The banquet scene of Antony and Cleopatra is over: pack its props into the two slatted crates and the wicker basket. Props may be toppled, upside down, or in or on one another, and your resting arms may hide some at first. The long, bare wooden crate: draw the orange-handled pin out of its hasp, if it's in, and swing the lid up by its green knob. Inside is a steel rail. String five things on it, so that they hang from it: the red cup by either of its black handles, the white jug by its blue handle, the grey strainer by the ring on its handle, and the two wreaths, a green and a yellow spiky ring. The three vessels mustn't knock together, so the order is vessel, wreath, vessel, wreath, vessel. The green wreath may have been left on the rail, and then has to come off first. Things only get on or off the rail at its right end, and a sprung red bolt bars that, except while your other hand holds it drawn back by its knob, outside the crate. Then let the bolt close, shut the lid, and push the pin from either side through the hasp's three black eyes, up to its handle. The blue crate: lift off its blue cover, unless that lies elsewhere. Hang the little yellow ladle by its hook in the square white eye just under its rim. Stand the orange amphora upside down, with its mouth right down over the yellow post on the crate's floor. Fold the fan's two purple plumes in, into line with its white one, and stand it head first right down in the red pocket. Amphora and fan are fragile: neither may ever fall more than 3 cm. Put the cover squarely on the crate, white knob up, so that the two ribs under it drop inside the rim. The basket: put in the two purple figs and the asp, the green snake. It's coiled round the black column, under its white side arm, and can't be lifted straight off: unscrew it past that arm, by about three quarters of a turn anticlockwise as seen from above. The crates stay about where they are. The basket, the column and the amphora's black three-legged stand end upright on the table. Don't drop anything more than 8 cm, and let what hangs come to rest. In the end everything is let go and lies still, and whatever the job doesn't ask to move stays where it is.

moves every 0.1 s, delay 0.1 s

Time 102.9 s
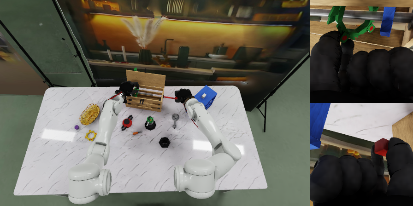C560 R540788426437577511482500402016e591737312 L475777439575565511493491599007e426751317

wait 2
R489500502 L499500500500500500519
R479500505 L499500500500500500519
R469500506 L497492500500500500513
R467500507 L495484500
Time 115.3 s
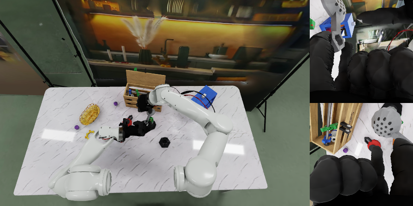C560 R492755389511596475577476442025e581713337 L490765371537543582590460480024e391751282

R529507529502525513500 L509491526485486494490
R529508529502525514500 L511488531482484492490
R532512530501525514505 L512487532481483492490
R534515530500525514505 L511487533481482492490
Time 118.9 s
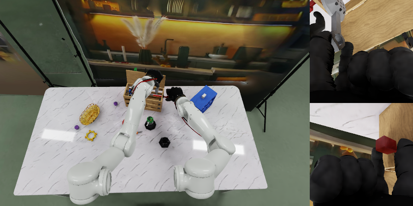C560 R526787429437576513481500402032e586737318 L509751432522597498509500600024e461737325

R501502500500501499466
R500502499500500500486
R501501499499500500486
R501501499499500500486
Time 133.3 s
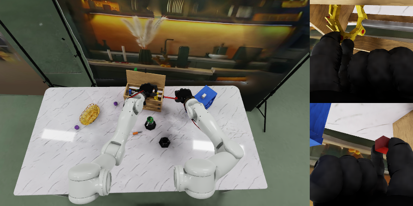C560 R541787426437577513480500402016e594733312 L507778432572569498492512599008e446750317

hold
L497500500500499501495
L493501501
L490501501
L487502501
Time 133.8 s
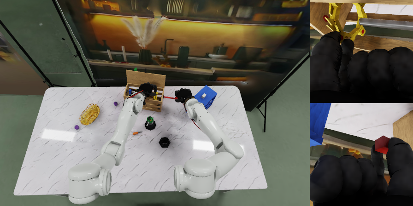C560 R541787426437577513480500402016e594733312 L505778432572570499491512599008e445750317

L480501503
L474501505
L466501507
L461500508
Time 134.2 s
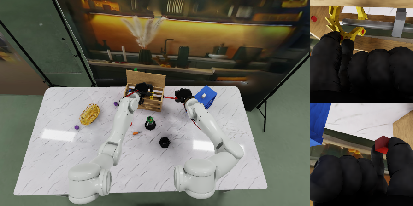C560 R541787426437577513480500402016e594733312 L496779434572570498491512599008e441751317

L468503507
L478506505
L491506502
L495502501
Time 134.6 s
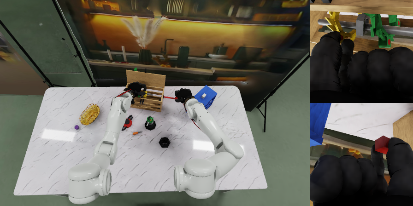C560 R541787426437577513480500402016e594733312 L486781436571570498490512599008e436751318

hold
hold
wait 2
L500500500500500501520
L500500500500500501520
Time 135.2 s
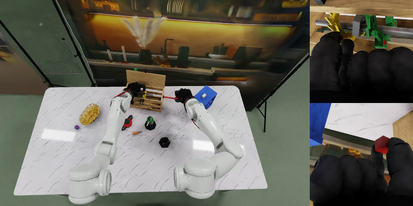C560 R541787426437577513480500402016e594733312 L486781436571570498491512599009e436751318

L500500500500500500511
hold
hold
hold
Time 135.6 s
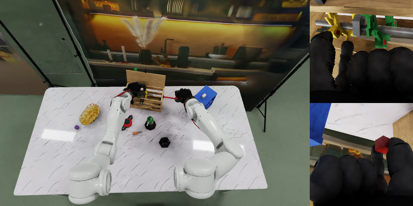C560 R541787426437577513480500402016e594733312 L486780436571570498491512599021e436751318

hold
L497488500
L494476500
L485463495505503502500
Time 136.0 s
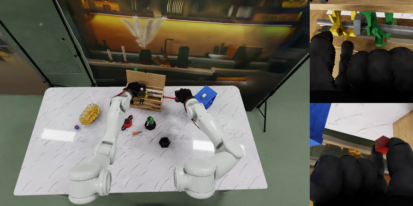C560 R541787426437577513480500402016e594733312 L485777435571570498491513599021e434752317

L477458488509506505500
L473481476515510509500
L474505466520513511500
L475524459519514513500
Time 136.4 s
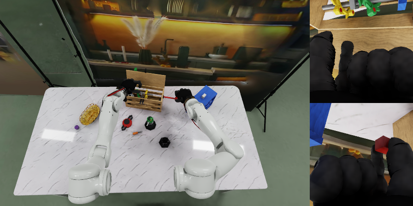C560 R541787426437577513480500402016e594733312 L476767427563578504504491599021e425755310

L476525459519515513500
L478521462519515513505
L478520463519515513505
L481515467519515512506
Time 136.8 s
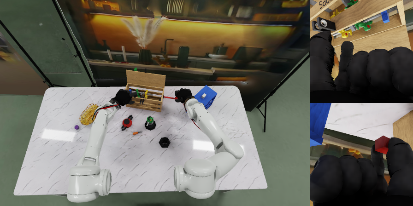C560 R541787426437577513480500402016e594733312 L466774412549585517529465589024e409757297

L482514469519514513505
L485508474520513513506
L487505477521513512505
L489502482521513512506
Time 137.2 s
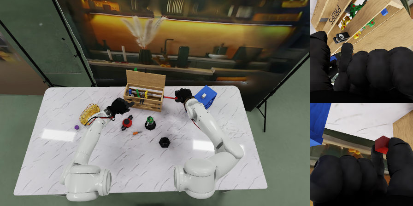C560 R541787426437577513480500402016e594733312 L460777402538585535553449568031e397753289

L490501484520513512505
L490505485520514512506
L489510485520515513500
L488517484519515513505
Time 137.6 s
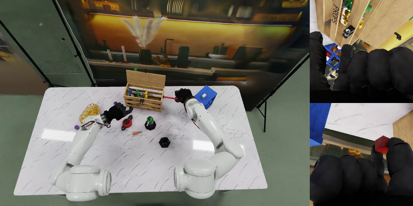C560 R541787426437577513480500402016e594733312 L456778395532578553574444538038e389748288

L487521483518515513500
L486527482517516513505
L485530482517517513500
L484533482517517513500
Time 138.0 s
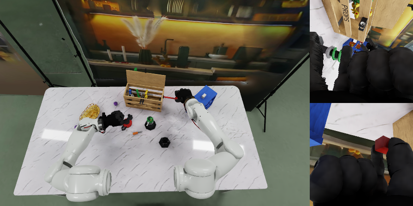C560 R541787426437577513480500402016e594733312 L451788388533568566589454503043e385744290

L484535482517516513500
L484536481516516514500e496492511
L485535481516517514500e495491512
L486531483514515512500
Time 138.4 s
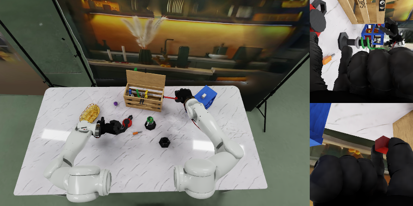C560 R541787426437577513480500402016e594733312 L445802379537557573593476471043e384742293

L488526486512512510500
L494514492507507505500
L500504498e498497504
L502500501e498496504
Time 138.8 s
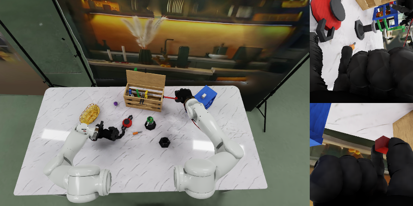C560 R541787426437577513480500402016e594733312 L442809376541552575591488459043e384741295

hold
hold
hold
hold
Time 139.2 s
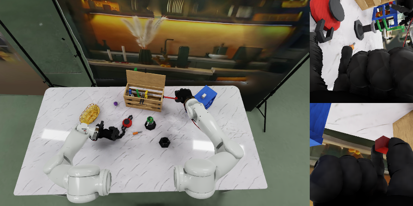C560 R541787426437577513480500402016e594733312 L442809376541552575590488459043e384740297

hold
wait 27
L507506507
L513513514
L515515514
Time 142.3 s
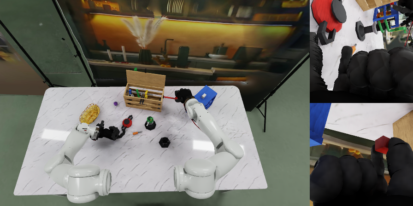C560 R541787426437577513480500402016e594733312 L444811379541552575591488459043e386741299

L511515512
L506512507500500500488e509499516
L504509502500500499488e503495512
L500508498500501501494
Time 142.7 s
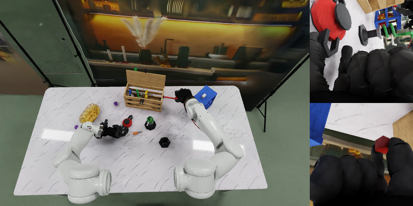C560 R541787426437577513480500402016e594733312 L447815382541551575590487459034e391743304

L499506499
L501502500500500500468
L502501500500500500468
L502500499500500500477
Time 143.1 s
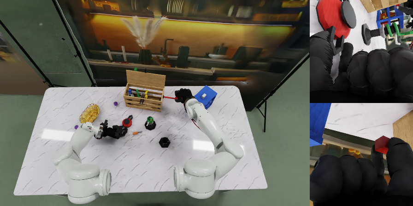C560 R541787426437577513480500402016e594733312 L446817382540552575591488460026e391743306

L502500499500501500477
L501501499499501500477
L501491500
L502482500
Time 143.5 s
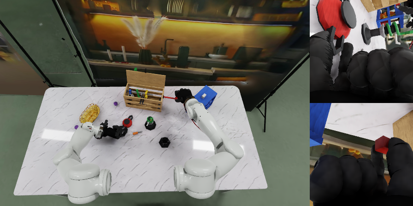C560 R541787426437577513480500402016e594733312 L447816382541553575590488459026e390742305

L500477500
L499477499e481483497
L499486499e487487500
L499497498
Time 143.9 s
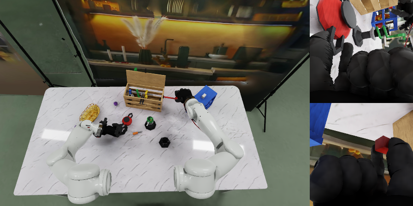C560 R541787426437577513480500402016e594733312 L447808382541552575591488459026e386738304

hold
hold
hold
L504486503496494498490
L508472506491489495490
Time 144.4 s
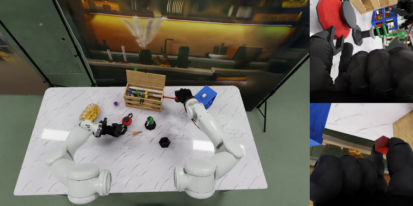C560 R541787426437577513480500402016e594733312 L447807382538554575592486463026e383736303

L512458507487485493490
L513452508484483492490
L515448508484483492490
L516449509484482492490
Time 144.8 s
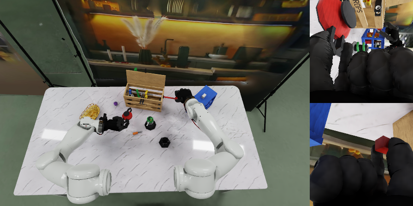C560 R541787426437577513480500402016e594733312 L451791386528565571595472488026e378732299

L518450510484482492490
L520452511484483492490
L523454515484483491490
L526455518484483491490
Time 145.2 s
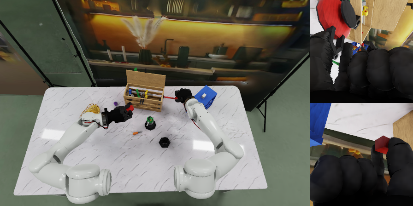C560 R541787426437577513480500402016e594733312 L459770392518581556588461528026e375729297

L531457522484483491490
L534458525484484491490
L536459527484484490490
L536459529484483490490
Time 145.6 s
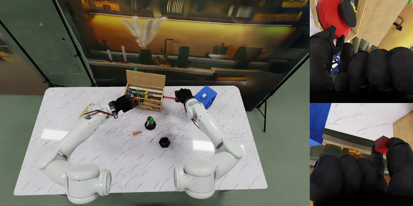C560 R541787426437577513480500402016e594733312 L471756402517591538571463560026e383733305

L537462529484483490490
L537463530484483489490
L537470530483483489490
L537475529483483490490
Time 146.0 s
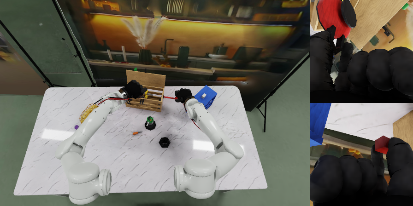C560 R541787426437577513480500402016e594733312 L485744414523596518547473584026e400737320

L537488528482482491490
L537497527482483491490
L538511525482483491490
L539519524481483492490
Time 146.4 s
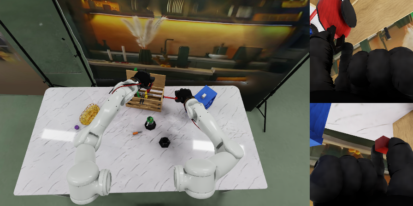C560 R541787426437577513480500402016e594733312 L499742426533594501521492597026e419736331

L532532518484487494490
L524538514488490495490
L510545507494494498490
L503546501
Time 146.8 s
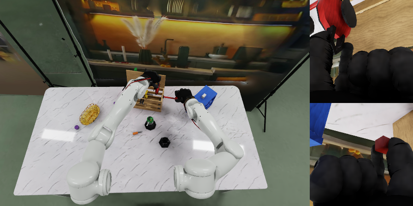C560 R541787426437577513480500402016e594733312 L508756432541591491506507600026e433735334

L500549498
L500550498
L501548498
L500548498
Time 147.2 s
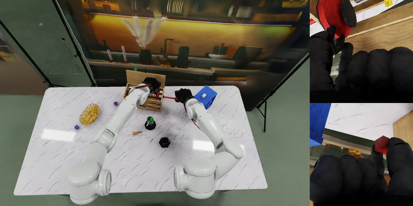C560 R541787426437577513480500402016e594733312 L508775432541591492506507600026e435739331

L495537499
L488527500
L484516503
L480512504
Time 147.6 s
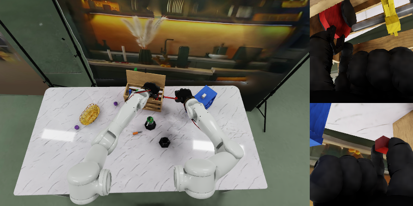C560 R541787426437577513480500402016e594733312 L506785432540591491506507600026e435741329

L487506503
L495502501
hold
hold
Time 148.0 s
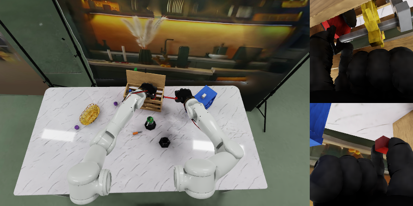C560 R541787426437577513480500402016e594733312 L502787433540591491506508600026e433741329

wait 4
L499499500499501501490
L497498500499501502490
L493498502
L490499502
L488500503
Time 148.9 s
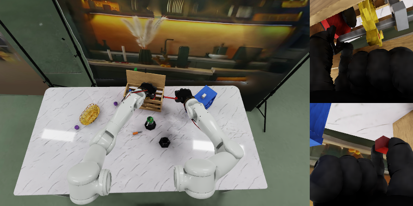C560 R541787426437577513480500402016e594733312 L500787433539592490506508599026e432741329

L488500503
L487500502
L488499502
L493500501
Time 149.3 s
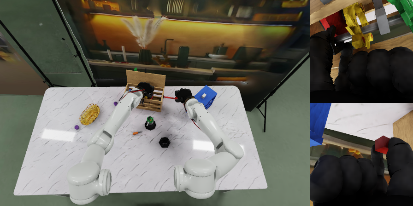C560 R541787426437577513480500402016e594733312 L496787434539592490506508599026e430741329

L497501500
hold
hold
R490501502 L499501500500500501520
R480501505 L499501500500500500520
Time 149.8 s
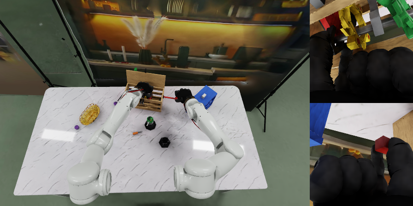C560 R540787426437577513480500402016e593734313 L495787434539592490506508599026e429740329

R470501507 L498489501500500500517
R468501507 L497478501
R476501506 L493456504501501501500
R484501504 L490443505
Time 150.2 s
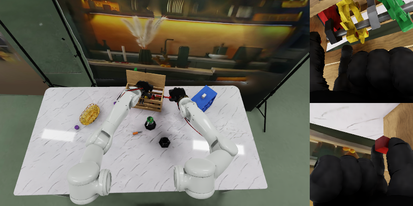C560 R528787428437576513480500402016e588736317 L493779433538592488507510599040e427739330

R494501502500500499525 L483436510503503503500
R499501501500501499525 L478438511504505506500
R501501501500501499517 L472438513505505508500
R499497502 L472439513505505508500
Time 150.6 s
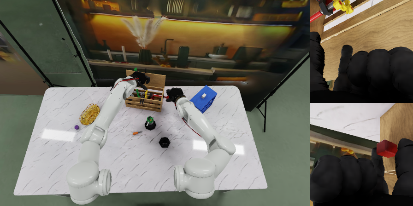C560 R527788428438577513480500402035e587736317 L485756436530595489512508599040e422731335

R505486501 L471441517506506508507
R511476499 L470443520507507508507
R517468500 L470466534512505507513
R517467500 L471487547518503506511
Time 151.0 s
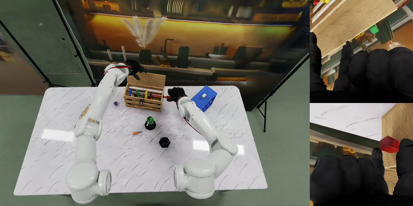C560 R531783427438577512480499402035e590734316 L474735445519598499522497598051e419721340

R510478501 L476521545519497509509
R503489502 L481538541520492510505
R499496501 L491541528515493508500
R499496501 L495535519510494506500
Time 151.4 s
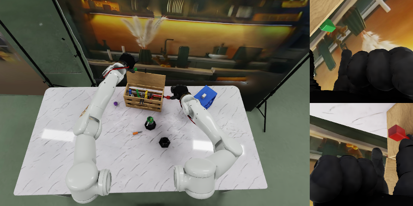C560 R533778427438577513480500402035e593732315 L465745462505596527516473595058e419720340

R500497502 L499517510505497503500
R500497502 L501508502
hold
L502499500
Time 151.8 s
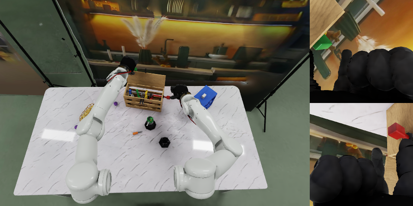C560 R533777427438577513480500402035e593732315 L464749465502595531514469594058e422721340

L502499500
L502499500
L502499500
hold
hold
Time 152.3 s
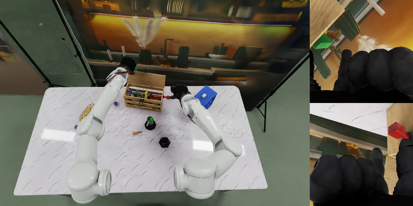C560 R533777427438577513480500402035e593732315 L464749465502595531514469594058e422721340

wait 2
L501513500499502494500
L501527500498503489500
L496530494498503489500
L495524488500502490500
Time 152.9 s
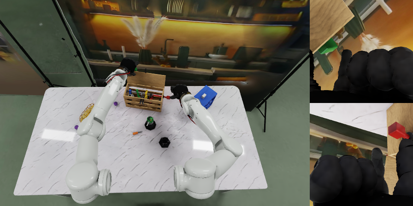C560 R533777427438577513480500402035e593732316 L466756464514594530515468594058e420724338

L493507479504501493500
L491497471506500497500
L490497460508500498500
L489501454510500498500
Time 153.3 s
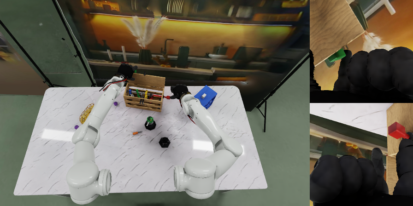C560 R533777427438577513480500402035e593732316 L463755454521590539513458590059e410734329

L489509452510501498500
L489515452510501498500
L490521454507500499500
L491527455503500499500
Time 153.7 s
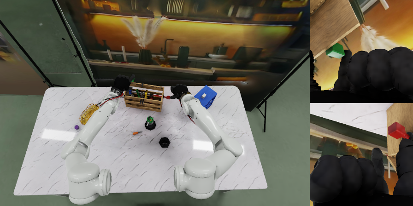C560 R533777427438577513480500402035e593732316 L460758438523583550513446583059e399742314

L492529460497500500500
L492530464492500502500
L493524474490500502500
L494519481489500502500
